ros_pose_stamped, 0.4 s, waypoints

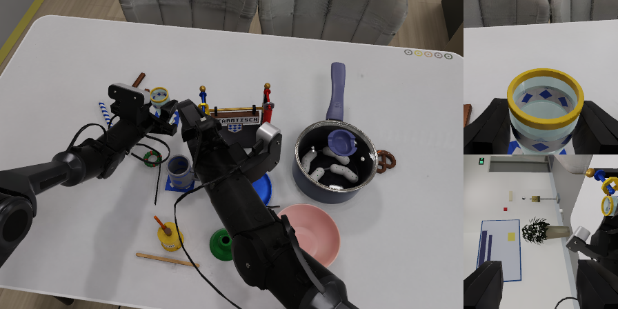R 398 66 272, 80 59 -11, -9 -6 -99, 50. L 582 194 73, 91 -27 -33, -28 -96 1, 42. Camera 116 -37 698, 49 7 -87, 14 -99 0
right_pose: {position: {x: 0.3978, y: 0.0664, z: 0.2722}, orientation: {x: -0.663, y: 0.339, z: -0.301, w: 0.596}}
right_gripper: {position: 0.0504}
left_pose: {position: {x: 0.5822, y: 0.1940, z: 0.0730}, orientation: {x: 0.808, y: -0.110, z: 0.572, w: 0.086}}
left_gripper: {position: 0.0417}

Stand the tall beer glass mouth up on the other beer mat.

right_pose: {position: {x: 0.3977, y: 0.0666, z: 0.2723}, orientation: {x: -0.663, y: 0.339, z: -0.301, w: 0.596}}
left_pose: {position: {x: 0.5823, y: 0.1939, z: 0.0729}, orientation: {x: 0.810, y: -0.113, z: 0.569, w: 0.083}}
left_gripper: {position: 0.0586}
